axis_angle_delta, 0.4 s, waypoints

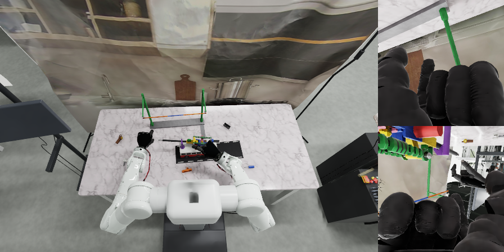R 351 -25 206, -1 86 -51, -73 -36 -58, 48, tips -11 -131 203, -15 -179 194, -12 -132 120, 20 -127 119, 24 -145 107. L 484 271 170, 49 -45 -75, 87 25 42, 29, tips -15 138 209, -8 170 194, -15 134 118, 3 130 110, 11 131 104. Camera -185 2 1382, 52 1 -85, -2 -100 -2

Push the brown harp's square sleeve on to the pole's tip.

right position: 0.0 0.0 0.0; rotation: 0.34 -0.76 -0.55 0.1; gripper: 5.0; thumb: 0.1 0.0 0.0; index: 0.0 0.0 0.0; ring: 0.0 0.0 0.0
left position: 2.8 12.1 -2.7; rotation: 0.15 0.58 0.80 26.1; gripper: 3.6; thumb: -0.2 -0.2 0.1; index: -0.1 0.2 0.1; ring: 0.0 0.0 0.0
